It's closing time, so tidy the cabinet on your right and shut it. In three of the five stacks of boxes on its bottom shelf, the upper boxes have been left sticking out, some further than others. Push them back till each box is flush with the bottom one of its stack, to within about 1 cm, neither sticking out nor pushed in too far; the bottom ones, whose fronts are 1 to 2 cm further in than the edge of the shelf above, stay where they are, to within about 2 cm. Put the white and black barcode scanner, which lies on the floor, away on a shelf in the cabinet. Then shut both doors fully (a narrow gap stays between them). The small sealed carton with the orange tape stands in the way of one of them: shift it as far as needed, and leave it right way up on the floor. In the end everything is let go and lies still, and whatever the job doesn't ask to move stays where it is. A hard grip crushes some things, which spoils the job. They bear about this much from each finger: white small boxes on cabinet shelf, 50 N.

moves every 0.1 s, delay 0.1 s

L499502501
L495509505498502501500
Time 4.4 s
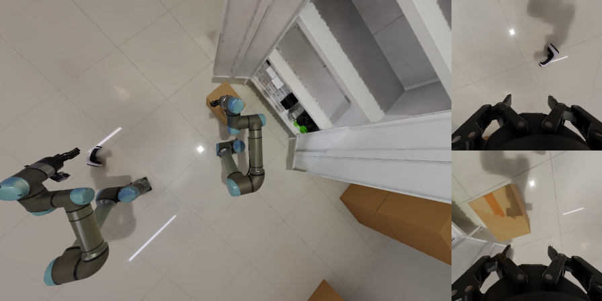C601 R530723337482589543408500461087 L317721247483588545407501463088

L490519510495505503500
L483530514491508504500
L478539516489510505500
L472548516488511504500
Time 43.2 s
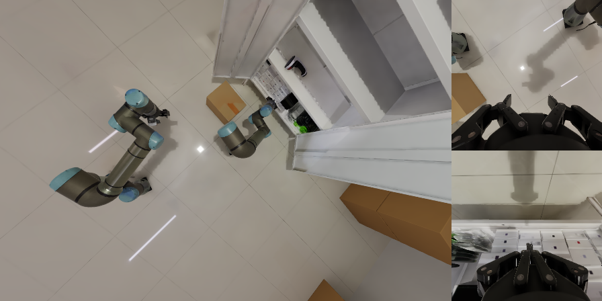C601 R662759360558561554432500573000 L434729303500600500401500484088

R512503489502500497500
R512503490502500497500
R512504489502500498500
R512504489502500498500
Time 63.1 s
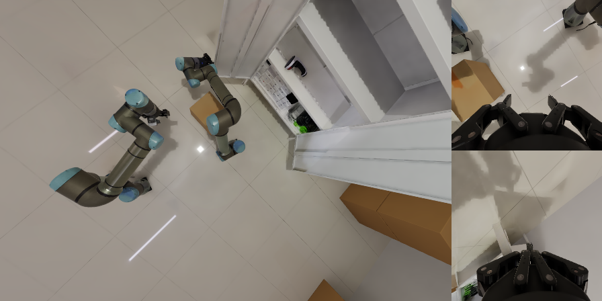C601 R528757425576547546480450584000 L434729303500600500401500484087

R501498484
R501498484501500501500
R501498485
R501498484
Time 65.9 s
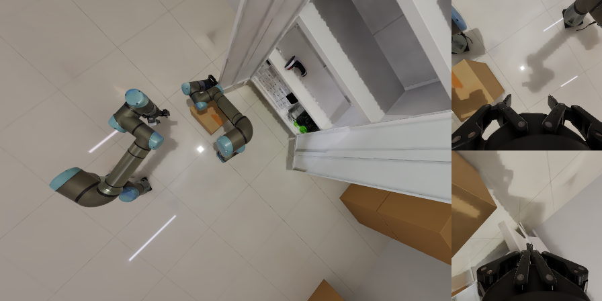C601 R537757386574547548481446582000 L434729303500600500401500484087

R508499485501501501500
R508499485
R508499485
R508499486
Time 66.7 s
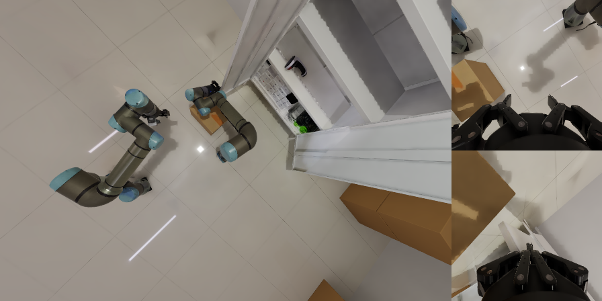C601 R542757376575547547483446582000 L434729303500600500401500484087

R511499487
R511499487499501500500
R511499487
R511500488
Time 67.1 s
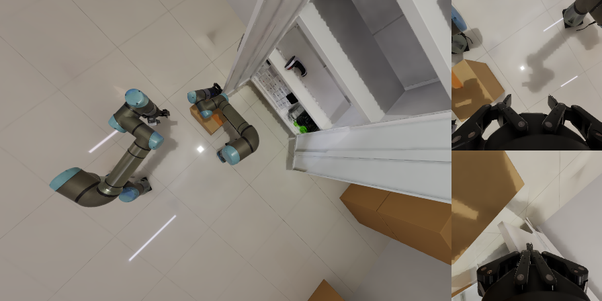C601 R546757372575548546483446583000 L434729303500600500401500484087

R511500488500501501500
R512499489
R513499489500502501500
R513500489
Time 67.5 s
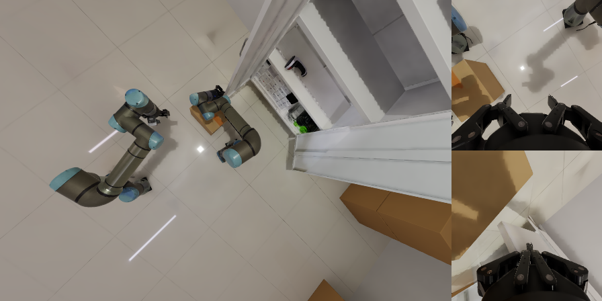C601 R550757367575548545485446583000 L434729303500600500401500484087

R513500489
R513500489500501501500
R513499489
R512499490500501501500
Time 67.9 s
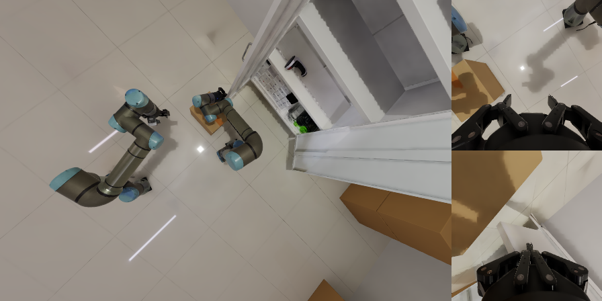C601 R555757364576549544486446583000 L434729303500600500401500484087

R513500490499501501500
R513500491
R514500491500502501500
R514499492
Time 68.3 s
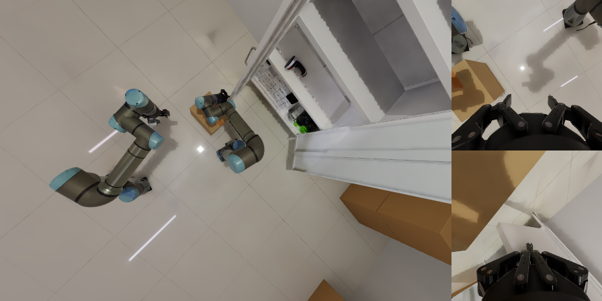C601 R560757360576550543488447584000 L434729303500600500401500484087

R515499492
R514499492499501501500
R514500492
R515500493499502501500
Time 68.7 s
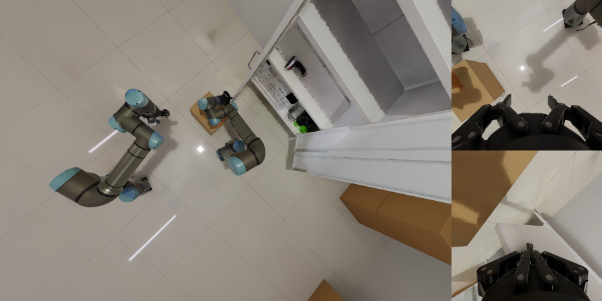C601 R565757357576550541489447584000 L434729303500600500401500484087

R516500494
R516499495500502501500
R515500494500502501500
R515500494
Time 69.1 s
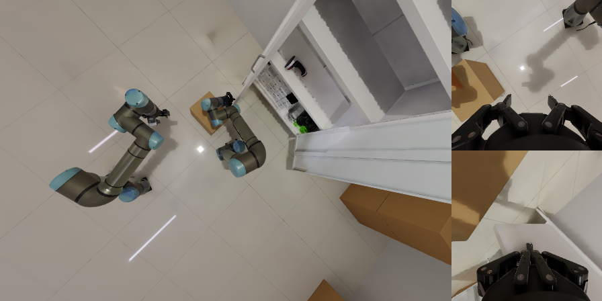C601 R570757355576551539492447584000 L434729303500600500401500484087

R515500495500502502500
R516500497
R516500498500502502500
R516500497499502501500
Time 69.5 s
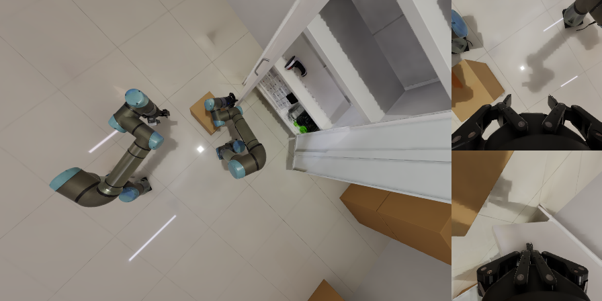C601 R576757354576552538495447585000 L434729303500600500401500484087

R516499497499503501500
R516500497
R516500498500502501500
R516500499500502502500
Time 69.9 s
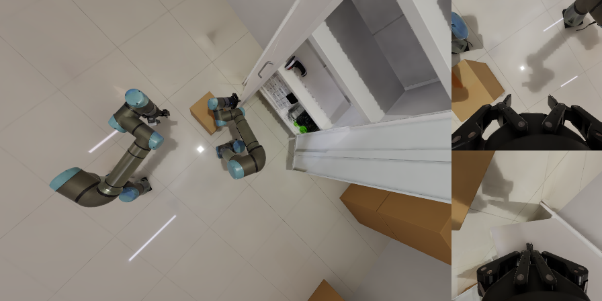C601 R582757353577553535497448585000 L434729303500600500401500484087

R517499500500502502500
R517500500500502502500
R517500500
R516500500500502502500
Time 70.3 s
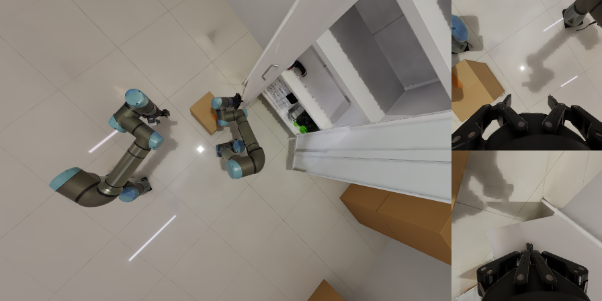C601 R588757353577555533501448585000 L434729303500600500401500484087

R516500500499502501500
R515500500499503501500
R515500500
R516500501500501502500
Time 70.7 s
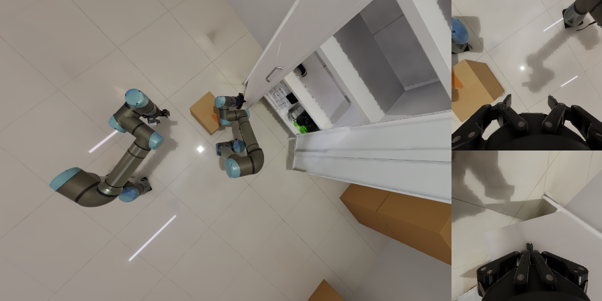C601 R594757353577556530504449586000 L434729303500600500401500484087

R516500501
R517499502500501502500
R516500502500502502500
R517500502
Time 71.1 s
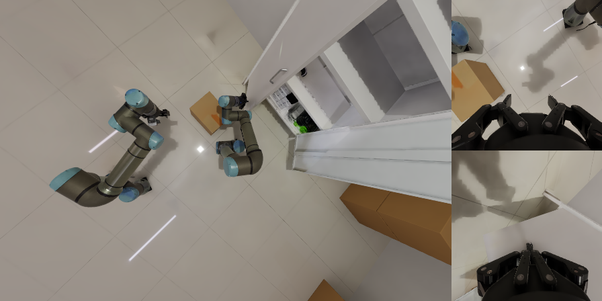C601 R599757354576558529506449586000 L434729303500600500401500484087

R516499502500501502500
R515499501
R515500502
R515500503499500501500
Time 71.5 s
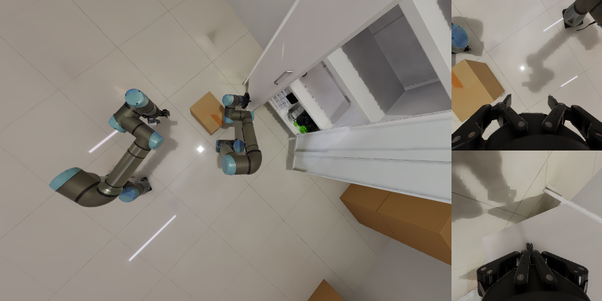C601 R605757354575559528508449586000 L434729303500600500401500484087

R516500503498499501500
R516500503
R516499504499499501500
R516500503499499501500
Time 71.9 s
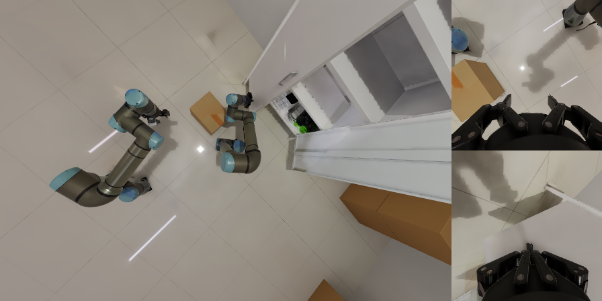C601 R611757355575561528507451587000 L434729303500600500401500484087

R516500503498498502500
R515500503
R515499504498497501500
R515499506498496500500
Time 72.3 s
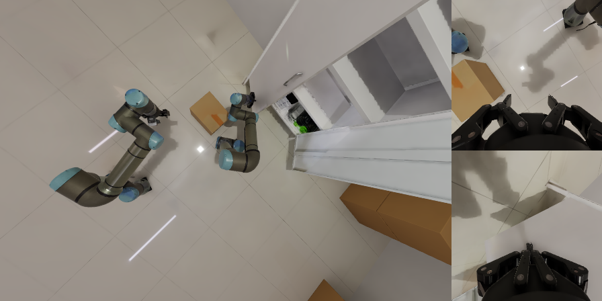C601 R617757357573562528507453588000 L434729303500600500401500484087

R516499506497495500500
R515500505496495500500
R515500505496495500500
R515500506497495500500
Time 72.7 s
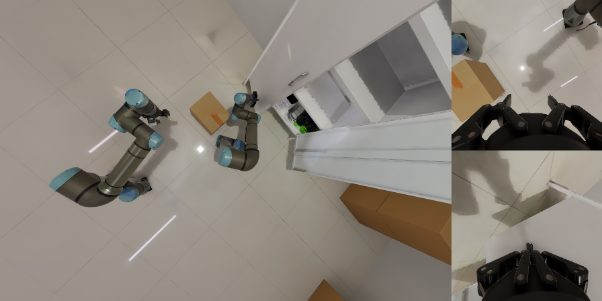C601 R622757358571564530501457590000 L434729303500600500401500484087

R515499507497494500500
R514499507496493500500
R514499507495493500500
R514499507496493499500
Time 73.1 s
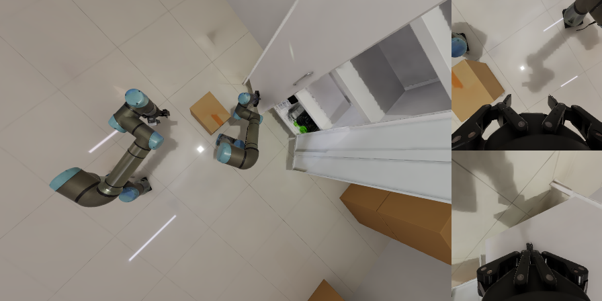C601 R627757361569565532494461592000 L434729303500600500401500484087

R515499508495492499500
R515500508495491499500
R515500508494490499500
R514499508495491499500
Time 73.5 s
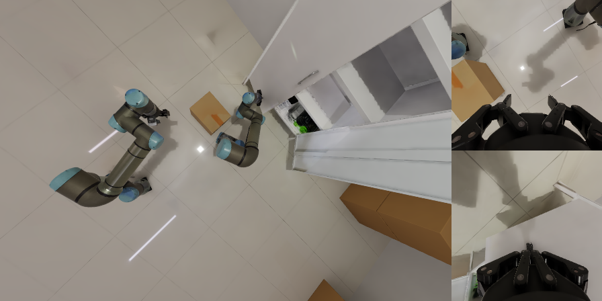C601 R633757364566567535484467593000 L434729303500600500401500484087

R513499509495490498500
R513499509495490498500
R513499509495489498500
R513499509494489498500
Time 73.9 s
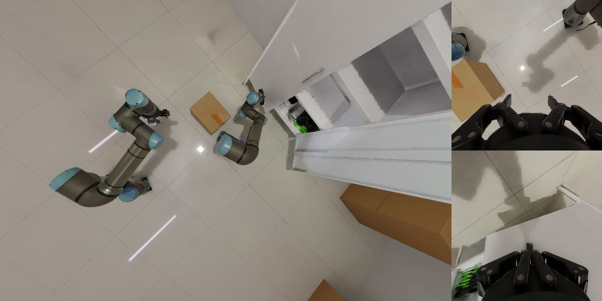C601 R637757367563568538472474592000 L434729303500600500401500484087

R513499510494488498500
R513499510494487497500
R513499510494486497500
R513499510494485497500
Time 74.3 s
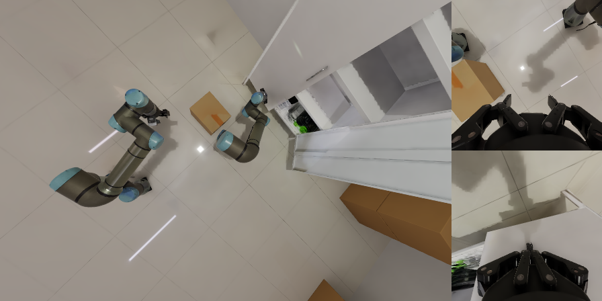C601 R642757370559569542457482589000 L434729303500600500401500484087

R513499510493483496500
R511499509492481496500
R508499507494487497500
R506499505497495499500
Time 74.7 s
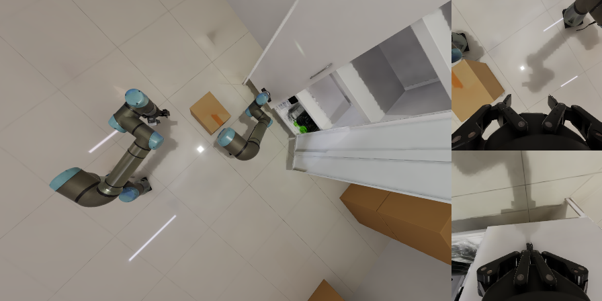C601 R646757373552571548438493578000 L434729303500600500401500484087

R504499504
R503499503
R501498502
R501499501
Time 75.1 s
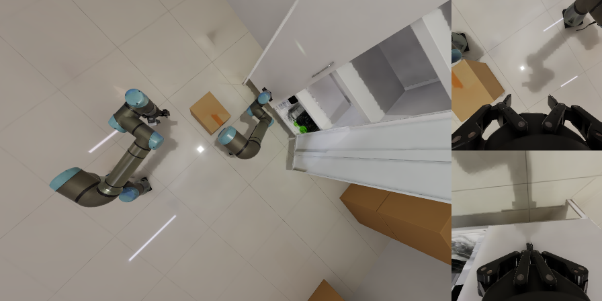C601 R648757375552571548437494577000 L434729303500600500401500484087

hold
R500499500
R497499495
R495499491
R494500488500500500540
R494500489500500500540
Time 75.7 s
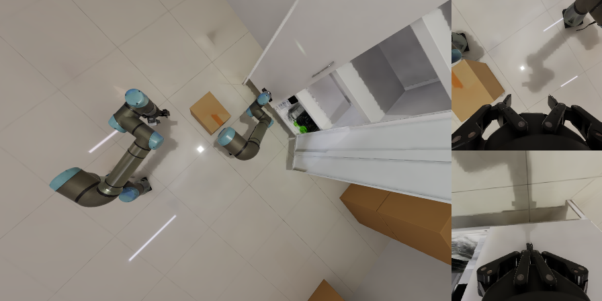C601 R647757373552571548437494577000 L434729303500600500401500484087

R494500489500500500540
R495500490500500500540
R496500492500499500540
R496501493500499500540
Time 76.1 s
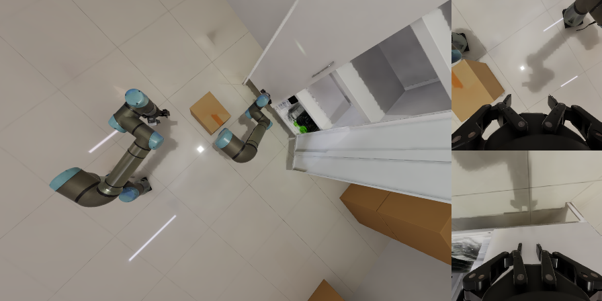C601 R645757369552571548437494577043 L434729303500600500401500484087

R497501494500500500537
R497500494500500500525
R498499495500500500512
R497499495
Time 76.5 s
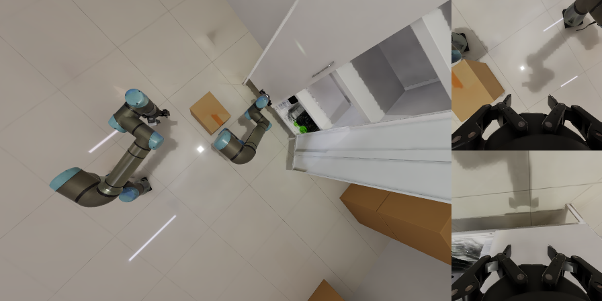C601 R644757367552571548437494577086 L434729303500600500401500484087

R497500496
R497500495
R498499496
R499499497
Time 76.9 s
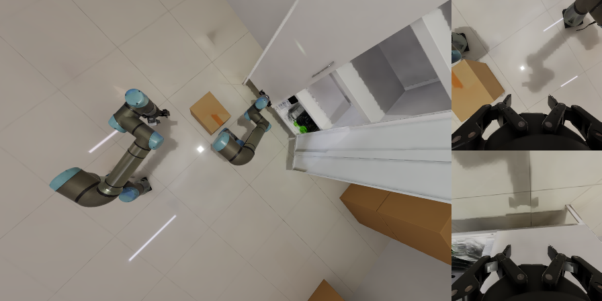C601 R643756366552571548437494577087 L434729303500600500401500484087

R498495497
R498490495
R498490496
R500495499
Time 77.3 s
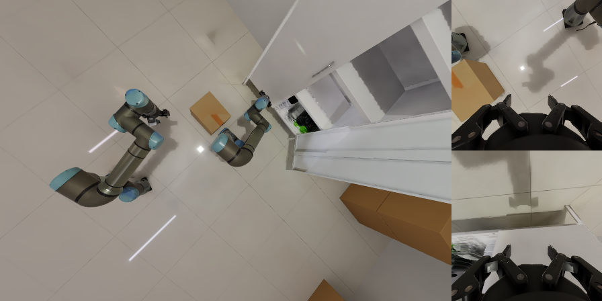C601 R642754364552571548437494577087 L434729303500600500401500484087

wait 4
R502500499
R510503494498501501500
R523507487495503503500
R535512478491504504500
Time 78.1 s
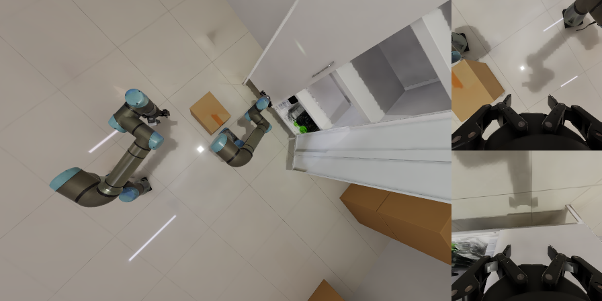C601 R644754363552572547437495578087 L434729303500600500401500484087

R545515470489505506500
R551517460488505508500
R555518450488506511500
R556519440488506513500
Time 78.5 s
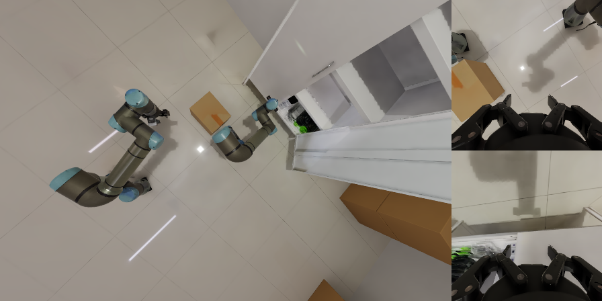C601 R661759351548581533442501582087 L434729303500600500401500484087

R555519430489507515500
R551518422492507517500
R544516415495508518500
R536513411498508519500
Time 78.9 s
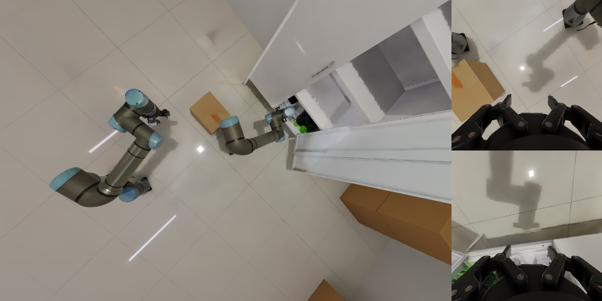C601 R680766325533593518449501586087 L434729303500600500401500484087

R527509409500508519500
R518505409504508519500
R509501411507509518500
R502498415511509516500
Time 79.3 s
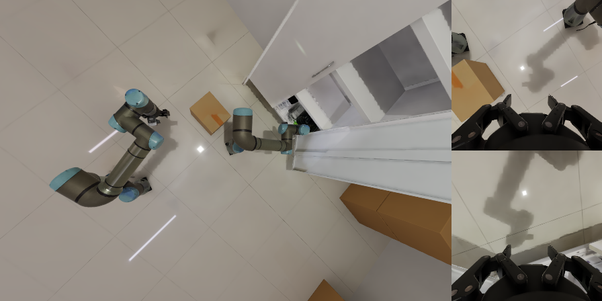C601 R690769292511598517460489591087 L434729303500600500401500484087

R496494420512509513500
R491491426514509510500
R488489434514510508500
R487488442514510506500
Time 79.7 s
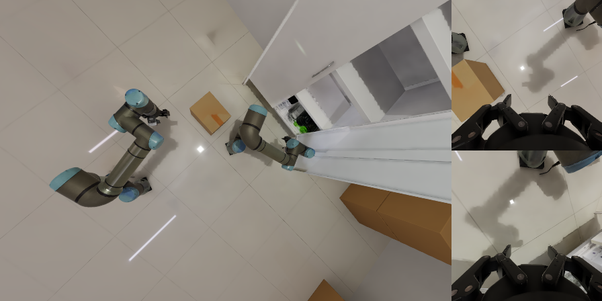C601 R688767263498595532474469591087 L434729303500600500401500484087

R486487451513509504500
R487487459512508502500
R489489467510507501500
R492491476507505500500
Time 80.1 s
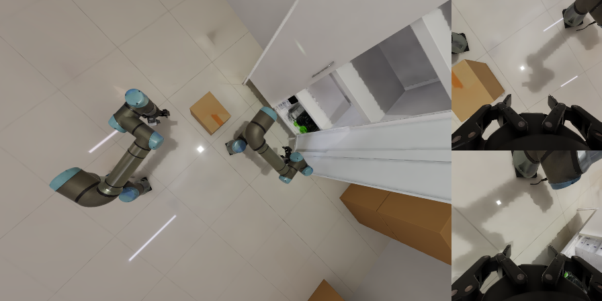C601 R684762246498588547486453587087 L434729303500600500401500484087

R494495486504503500500
R497498494
hold
hold
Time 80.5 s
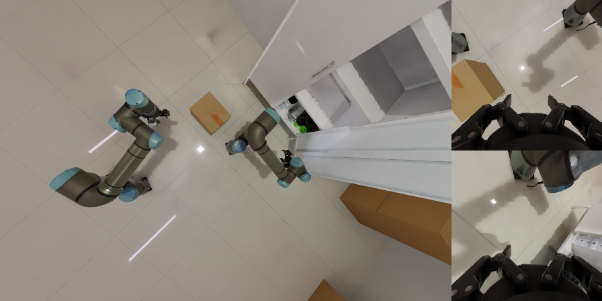C601 R682760241500586551489449585087 L434729303500600500401500484087

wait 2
R507498494501501499500
R526495475503504496500
R550492448505507492500
R569494421507510489500
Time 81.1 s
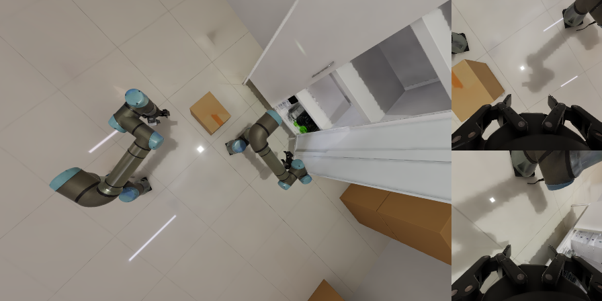C601 R687759235504584553490447584087 L434729303500600500401500484087

R576498403508511487500
R573505394508512486500
R562510397506511486500
R547513412504509489500
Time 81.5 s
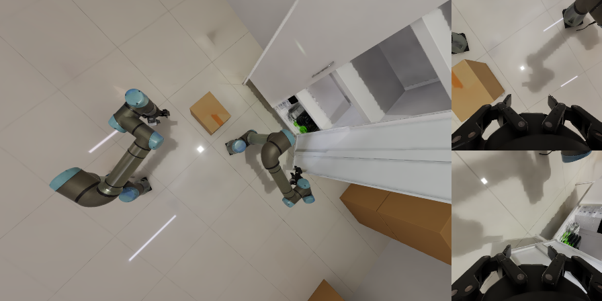C601 R714759201525577559492441580087 L434729303500600500401500484087

R528510442503506493500
R512506474502503497500
R502502494
hold
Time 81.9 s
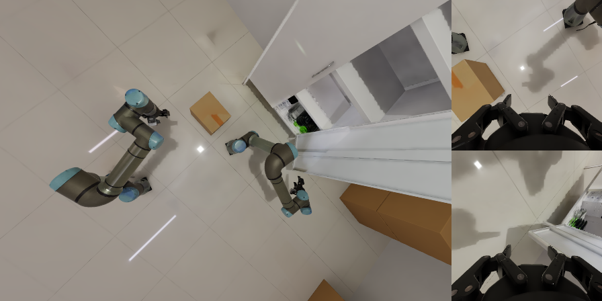C601 R724762182536572560493438578087 L434729303500600500401500484087

hold
hold
R504500505504501505460
R508500509508502509460
R512500512511502513460
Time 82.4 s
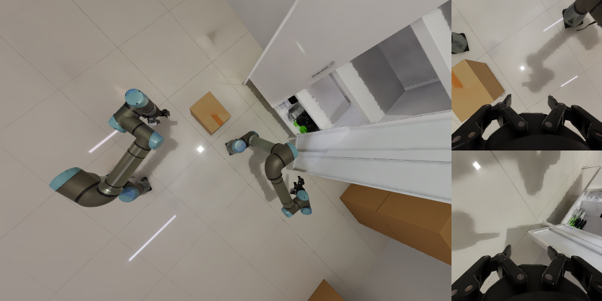C601 R725762182534571561496436577079 L434729303500600500401500484087

R511500511511502513460
R511500511511502514460
R511500512511503514460
R512500512511503514464
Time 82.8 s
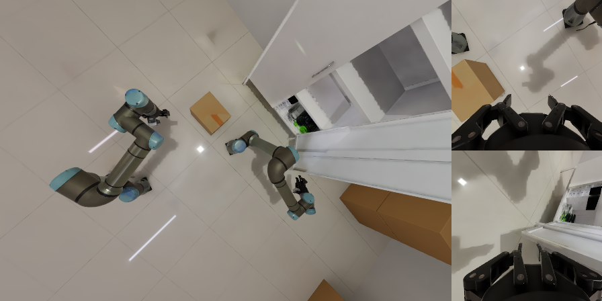C601 R729762187524567570509426567028 L434729303500600500401500484087

R512500512511503514479
R511500512511502514493
R511500512511502514500
R511499512511502514500
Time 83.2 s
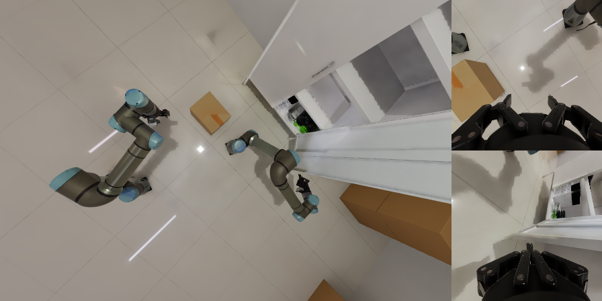C601 R733762191516560579525421555000 L434729303500600500401500484087

R512500512511503514500
R512499512511503513500
R512500512511503513500
R511499513510502512500
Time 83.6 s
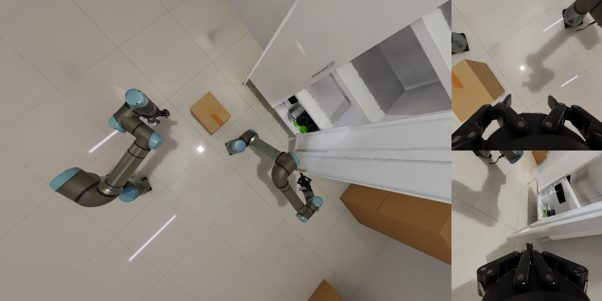C601 R737762195509550586541420543000 L434729303500600500401500484087

R510500514509502511500
R506500515505501507500
R503500516503501504500
R498500516
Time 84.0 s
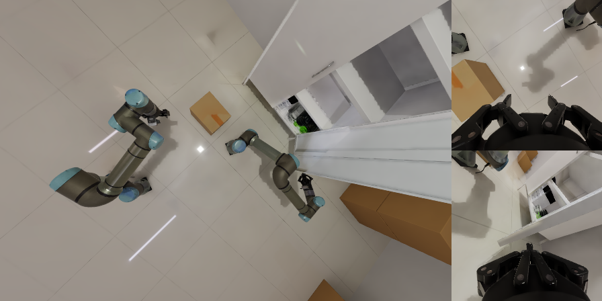C601 R740762200505543590551421534000 L434729303500600500401500484087

R495498515
R490498511499498500500
R487498507499497499500
R485498507498495499500
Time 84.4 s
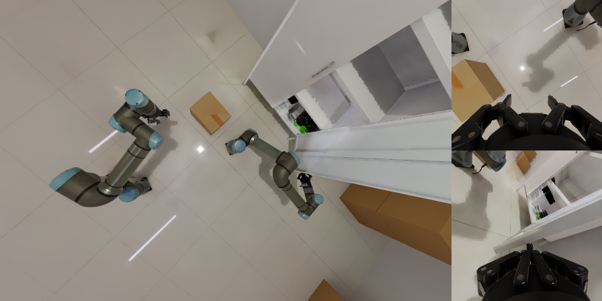C601 R737762205504542591552422534000 L434729303500600500401500484087

R485499508498494499500
R486499509498493500500
R487499510498493499500
R487498511498494499500
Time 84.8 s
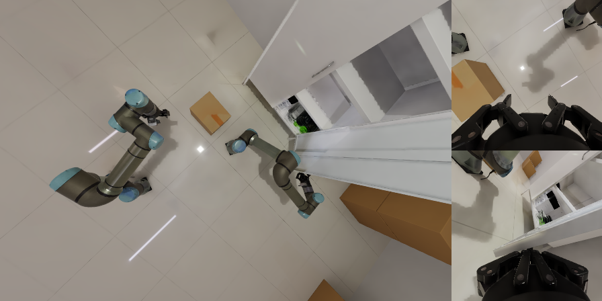C601 R732762207498544590549422539000 L434729303500600500401500484087

R486498511498494499500
R486499511498494499500
R487499511498494499500
R487499511498494499500
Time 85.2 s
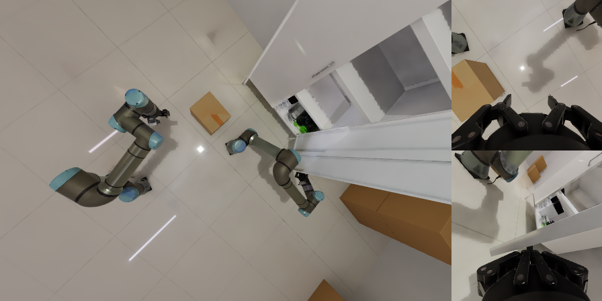C601 R727762211492546588545422545000 L434729303500600500401500484087

R488498511498494499500
R487499511498494499500
R488499512498495499500
R488499512498495499500
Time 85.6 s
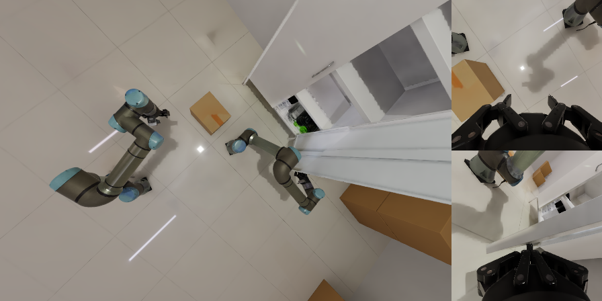C601 R723762215486548587540423549000 L434729303500600500401500484087

R488498512498495498500
R488498512498495498500
R488499511499496498500
R489499512499496499500
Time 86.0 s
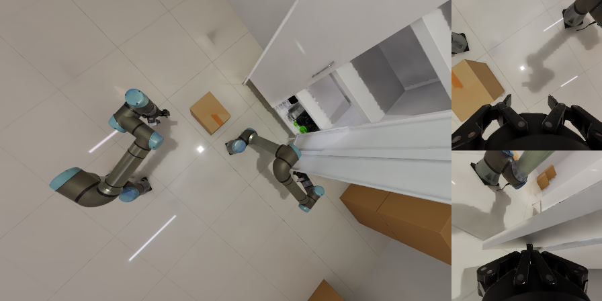C601 R718762219482550585536423553000 L434729303500600500401500484087

R489499512498497499500
R489499513498497498500
R488499513498498498500
R489499513499497498500
